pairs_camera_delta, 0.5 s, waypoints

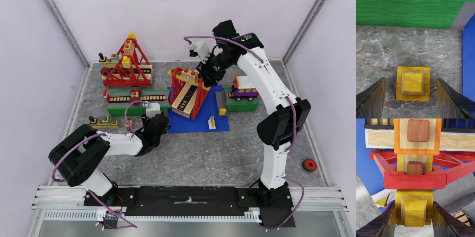R 116 -149 790, -48 18 86, 46 -78 42, 31. L -104 21 926, -5 -51 86, 100 -7 1, 44. Camera 850, -3 -49 -87

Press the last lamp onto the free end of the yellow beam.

R: position x=+0 y=+0 z=+0 grip=-13 | L: position x=+1 y=-1 z=+2 rotation rx=-0.5 ry=+0.7 rz=+1.3 grip=-1
